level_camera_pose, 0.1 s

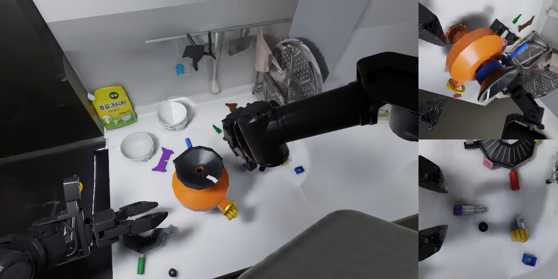R 115 691 383, 15 98 10, 56 0 -83, 53. L -121 602 193, 86 29 41, 48 -71 -52, 80. Camera 766, 0 83 56, 100 0 0
R529673346515598510556500417053 L470650298586529541548429448080

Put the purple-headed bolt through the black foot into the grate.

R529675346515598510556500417053 L470650298586530541549430448079
